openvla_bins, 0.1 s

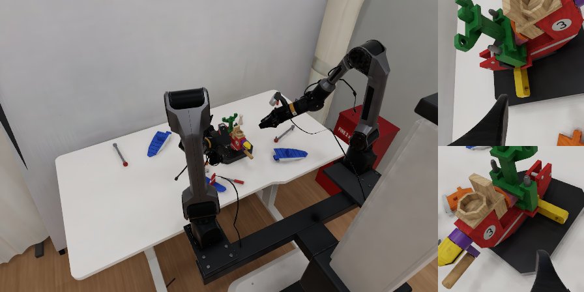R 188 -97 1125, -78 35 52, 33 -48 81, 35. L -7 -7 1037, 35 -4 94, 30 95 -7, 91. Camera 840, 0 -73 -68

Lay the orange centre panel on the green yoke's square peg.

128 128 128 128 128 128 85 123 130 130 122 121 112 234
